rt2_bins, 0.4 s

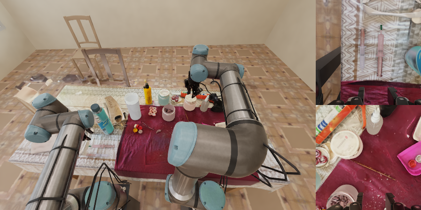R 548 -227 283, -1 -1 -100, -83 -55 1, 37. L 284 385 231, 0 -21 -98, 100 0 0, 38. Camera -78 -31 929, 64 3 -77, 1 -100 -3

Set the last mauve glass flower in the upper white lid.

1 128 128 128 128 128 128 147 128 128 128 128 128 128 145
